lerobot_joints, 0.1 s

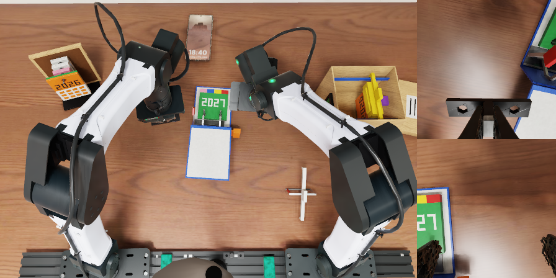R joints 26 106 71 -32 11 28, 397 -104 82, 41 -3 -91, -8 -100 -1, 93. L joints -22 107 85 -67 1 -31, 330 124 123, 0 -2 -100, 18 -98 2, 7. Camera 3 20 883, 34 0 -94, 0 -100 0
{"right_j1.pos": 25.8, "right_j2.pos": 106.0, "right_j3.pos": 71.0, "right_j4.pos": -32.4, "right_j5.pos": 10.9, "right_j6.pos": 27.8, "right_grip.pos": 100, "left_j1.pos": -22.2, "left_j2.pos": 107.2, "left_j3.pos": 85.3, "left_j4.pos": -66.6, "left_j5.pos": 1.3, "left_j6.pos": -31.2, "left_grip.pos": 8}

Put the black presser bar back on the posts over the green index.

{"right_j1.pos": 22.8, "right_j2.pos": 99.3, "right_j3.pos": 63.3, "right_j4.pos": -30.5, "right_j5.pos": 8.8, "right_j6.pos": 24.4, "right_grip.pos": 100, "left_j1.pos": -25.7, "left_j2.pos": 112.6, "left_j3.pos": 91.8, "left_j4.pos": -69.0, "left_j5.pos": 2.1, "left_j6.pos": -31.0, "left_grip.pos": 0}
